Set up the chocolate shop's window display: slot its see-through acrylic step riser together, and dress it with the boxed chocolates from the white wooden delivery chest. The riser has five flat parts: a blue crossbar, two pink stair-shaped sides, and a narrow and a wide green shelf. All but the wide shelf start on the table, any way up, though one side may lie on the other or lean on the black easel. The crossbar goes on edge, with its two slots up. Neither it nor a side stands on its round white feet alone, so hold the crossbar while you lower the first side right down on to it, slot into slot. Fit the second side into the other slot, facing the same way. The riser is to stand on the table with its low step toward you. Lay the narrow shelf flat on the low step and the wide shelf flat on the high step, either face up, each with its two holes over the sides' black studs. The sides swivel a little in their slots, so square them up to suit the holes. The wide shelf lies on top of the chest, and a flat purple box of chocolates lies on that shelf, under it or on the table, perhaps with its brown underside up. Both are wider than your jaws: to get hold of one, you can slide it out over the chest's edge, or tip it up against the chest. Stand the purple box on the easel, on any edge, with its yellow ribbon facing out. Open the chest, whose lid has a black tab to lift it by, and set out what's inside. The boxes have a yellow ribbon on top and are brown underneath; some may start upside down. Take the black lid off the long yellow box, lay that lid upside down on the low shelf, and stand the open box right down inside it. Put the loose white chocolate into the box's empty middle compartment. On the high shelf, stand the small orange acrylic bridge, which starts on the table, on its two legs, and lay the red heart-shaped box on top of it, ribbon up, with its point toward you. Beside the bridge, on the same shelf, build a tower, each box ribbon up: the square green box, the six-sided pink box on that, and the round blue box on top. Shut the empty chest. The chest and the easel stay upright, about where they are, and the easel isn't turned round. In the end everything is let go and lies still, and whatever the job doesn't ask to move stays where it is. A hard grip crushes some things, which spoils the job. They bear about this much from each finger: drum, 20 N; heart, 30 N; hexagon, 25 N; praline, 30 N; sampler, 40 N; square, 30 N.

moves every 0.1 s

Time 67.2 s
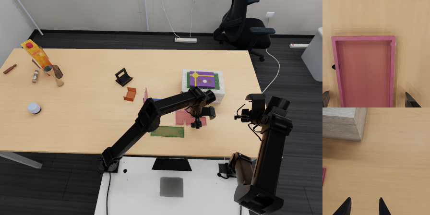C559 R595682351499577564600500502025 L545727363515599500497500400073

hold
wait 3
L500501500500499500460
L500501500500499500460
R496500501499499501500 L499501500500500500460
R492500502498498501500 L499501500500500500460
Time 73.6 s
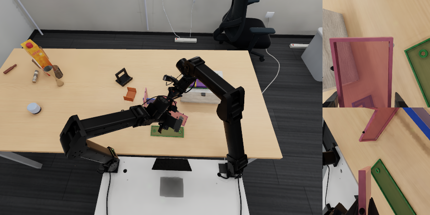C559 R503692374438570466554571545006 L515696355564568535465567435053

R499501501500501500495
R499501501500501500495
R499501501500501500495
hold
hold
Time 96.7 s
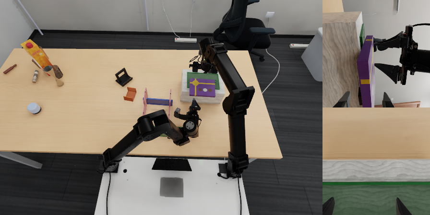C559 R556693425504593537600500491059 L541698380511491599501400490030

L504504500501499497500
L504504500
L502501500
hold
hold
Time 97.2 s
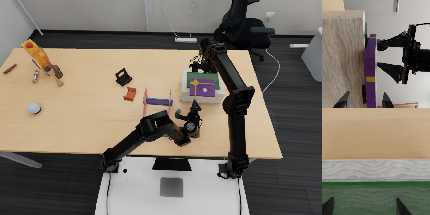C559 R556693425504593537600500491059 L542699380510490599499401490030

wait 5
L501499508
L501498517
L502498524501500500500
L503499527
L504501522
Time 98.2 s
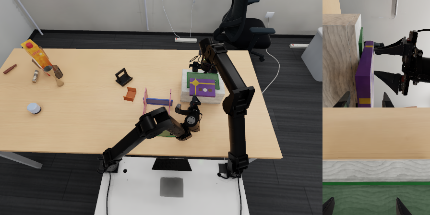C559 R556693425504593537600500491059 L542698389508488599498401489030

L505501517
R500500502501500500500 L504501510500502500480
R501500504 L503502506500502500480
R504501512504500499500 L502502502500502500479
R506501519507500499500 L502501501500502500486
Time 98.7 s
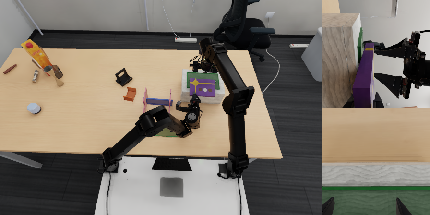C559 R557693427504592540600500490059 L543698392508489599498401489014

R505500515506500499500 L502501502500502500486
R502500508 L502501501500502500487
R499501502 L499495498501502501490
L496488495
L487482487501501502490
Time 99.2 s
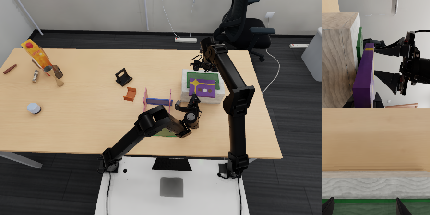C559 R558694430505590543600499490059 L542697391511489599501401489014

L480476480501501503490
L479473479502501501490
L475472483503501501490
L469474487503502503490
L471476490504502503490
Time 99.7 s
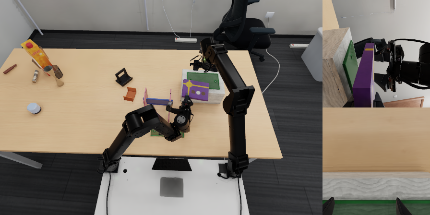C559 R558694430505590543600499490059 L529689383514489598509401488014

L472476499504503503490
L470478506504504505490
L467478511505504506490
L467479512505504507490
L469480510504505507490
